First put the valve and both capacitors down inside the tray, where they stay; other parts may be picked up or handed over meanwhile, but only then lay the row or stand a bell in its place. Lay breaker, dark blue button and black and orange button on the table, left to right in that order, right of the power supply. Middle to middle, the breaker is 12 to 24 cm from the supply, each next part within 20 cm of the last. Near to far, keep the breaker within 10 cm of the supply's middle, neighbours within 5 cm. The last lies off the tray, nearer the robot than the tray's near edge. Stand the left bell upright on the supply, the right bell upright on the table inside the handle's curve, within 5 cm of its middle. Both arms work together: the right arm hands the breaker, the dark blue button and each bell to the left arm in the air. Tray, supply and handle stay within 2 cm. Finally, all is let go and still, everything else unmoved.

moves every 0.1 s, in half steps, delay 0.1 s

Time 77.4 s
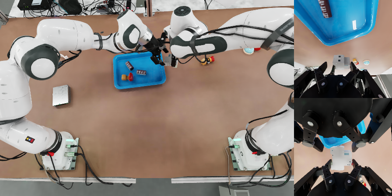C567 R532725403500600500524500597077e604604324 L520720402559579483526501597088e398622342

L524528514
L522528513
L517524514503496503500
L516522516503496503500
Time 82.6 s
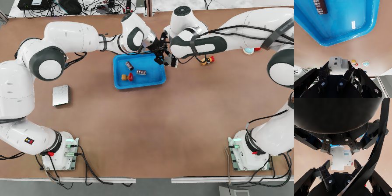C567 R532725403500600500524500597088e604603324 L524724404558580486524500597068e402625343

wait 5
R507498496
R515494496
R534482490 L491498502
R555470485 L484498503
R578462481 L464498507
R593456477 L445498512
R573466478 L450496508
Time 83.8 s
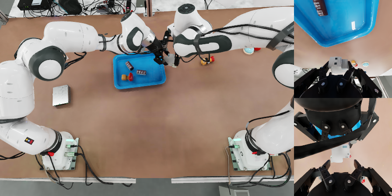C567 R538721403501600501526499597088e607601321 L522725405558580486523500597068e401625343

R575476484497496505493 L440494503
R577484493498496507493 L435490494
R585490499496496508494 L430490488499504496490
R593494508498498510494 L418488477499512496490
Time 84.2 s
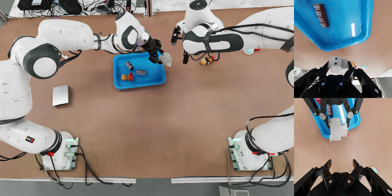C567 R550717403502600501525499597081e612598315 L514726407557581487522500597068e397622343

R592496514499498508494 L412488469499518496490
R592496517501496510493 L405488462499524496490
R563498510501496510500 L428488464497520497490
R561500514502496512492 L430486460497522497490
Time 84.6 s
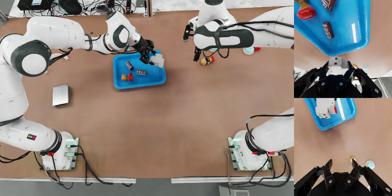C567 R564716406501600500526500597075e616596312 L501726406556581484529500596068e391617342

R564500517502496512493 L429484455497526497490
R576502522502496512493 L421484449498530494490
R561502517503496510500 L437484459498522494490
R564502520503498510492 L434482459498524494490
